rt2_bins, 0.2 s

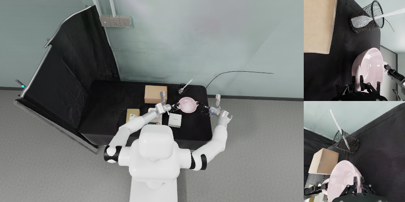R 581 -378 88, 63 64 -44, 14 -65 -74, 8. L 540 -176 88, 51 -60 -62, 14 -65 75, 10. Camera -150 8 1377, 49 3 -87, 9 -100 1

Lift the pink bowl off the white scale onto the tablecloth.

0 128 128 124 128 128 128 255 128 128 124 128 128 128 255
